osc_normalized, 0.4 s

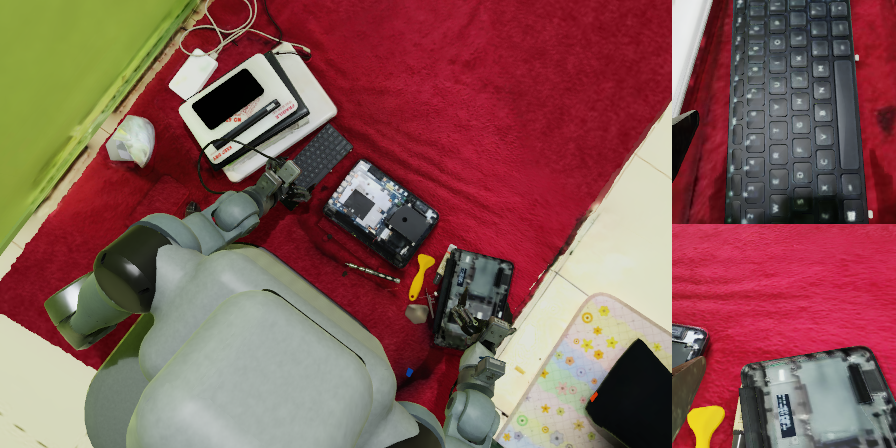R 285 -329 206, 77 22 -60, 26 -97 -2, 101. L 268 218 59, 61 -8 -79, -12 -99 0, 100. Camera 172 27 1384, 3 2 -100, 60 -80 0

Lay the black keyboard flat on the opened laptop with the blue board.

[0.000, 0.000, 0.000, 0.000, 0.000, 0.000, -1.00, 0.058, -0.006, -0.237, 0.002, -0.002, -0.001, -0.99]
